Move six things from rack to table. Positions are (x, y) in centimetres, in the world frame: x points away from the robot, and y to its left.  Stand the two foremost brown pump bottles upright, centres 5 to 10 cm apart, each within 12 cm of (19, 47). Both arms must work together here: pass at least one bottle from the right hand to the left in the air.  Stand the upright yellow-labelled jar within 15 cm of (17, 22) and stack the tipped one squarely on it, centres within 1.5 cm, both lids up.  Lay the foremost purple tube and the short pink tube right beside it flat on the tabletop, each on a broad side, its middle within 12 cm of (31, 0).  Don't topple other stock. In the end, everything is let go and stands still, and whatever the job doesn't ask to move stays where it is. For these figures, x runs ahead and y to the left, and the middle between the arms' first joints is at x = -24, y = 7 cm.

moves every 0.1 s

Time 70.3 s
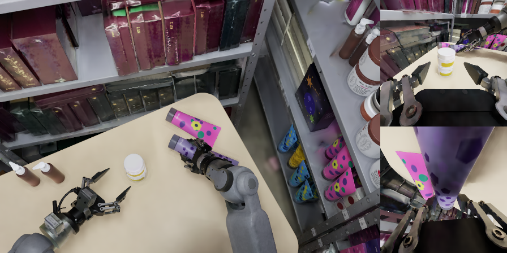C567 R493789355454567559460544419050e550770229 L449772326562528573577500436083e359710201

R495505498e519499503
R496501499e519499504
hold
R498498501
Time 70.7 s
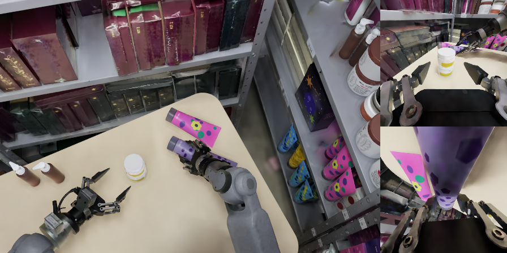C567 R492790355454567558460543419050e554770229 L449772326562528573577500436083e359710201

R499498501
R499498501
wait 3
R499499500500500500515
R499500500500500500515
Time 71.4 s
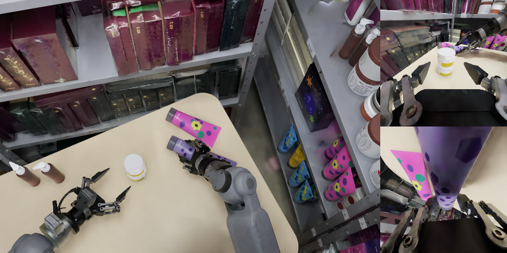C567 R492790355454567559460544419054e554770230 L449772326562528573577500436083e359710201

R500500500500500500513
R500501500500500500505
hold
hold
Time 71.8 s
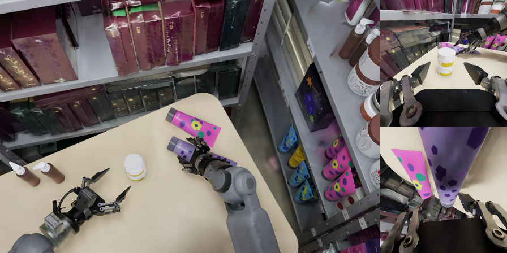C567 R492789355454566559460544419063e555770230 L449772326562528573577500436083e359710201

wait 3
R501498498
R502495497
R505488495e521497505
R508482493e526497506
R512474492
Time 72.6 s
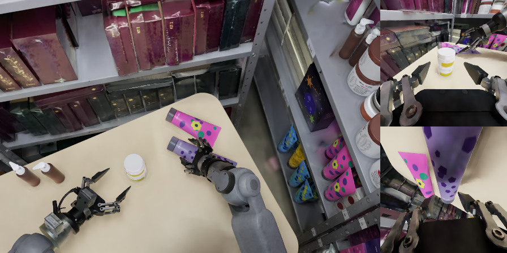C567 R494785352454567558460543419063e560769231 L449772326562528573577500436083e359710201

R512468490
R514468491
R514471493
R510479495
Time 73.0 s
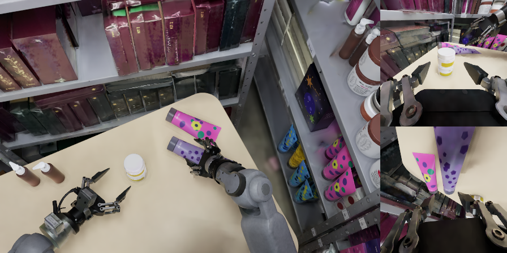C567 R499774348454567558460543419063e565768232 L449772326562528573577500436083e359710201

R508484497
R504492498
R502496500
hold
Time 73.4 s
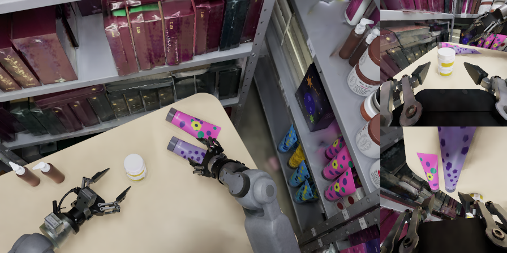C567 R500772348454566559460544419063e567768232 L449772326562528573577500436083e359710201

hold
hold
hold
hold
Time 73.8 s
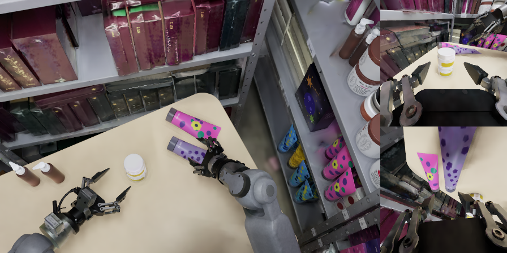C567 R500771348454566559460544419063e567768232 L449772326562528573577500436083e359710201

hold
hold
hold
hold
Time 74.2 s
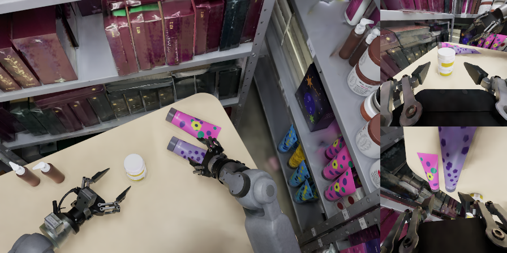C567 R500771348454566559460544419063e567768233 L449772326562528573577500436083e359710201

hold
hold
hold
hold
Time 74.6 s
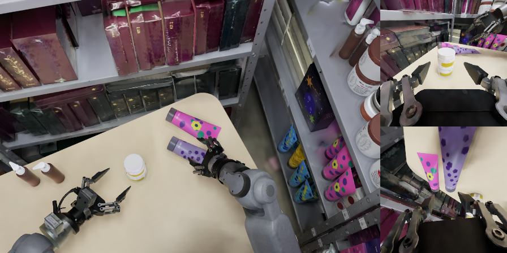C567 R500771348454566559460544419063e567768233 L449772326562528573577500436083e359710201

done
